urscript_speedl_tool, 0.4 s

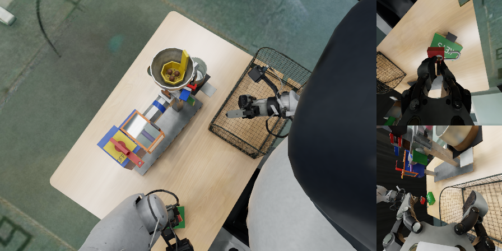R 131 907 237, -90 43 6, 40 78 47, 121. L -61 960 -87, 18 98 -10, -88 12 -45, 7. Camera 1107, 0 98 20, 100 0 0

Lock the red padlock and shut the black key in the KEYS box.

speedl(in_tool([0.000, 0.000, 0.000, 0.00, 0.00, 0.00]), a=5) # right
rq_move(0) # right
speedl(in_tool([-0.020, -0.022, -0.026, 0.32, 0.27, -0.59]), a=5) # left
rq_move(255) # left
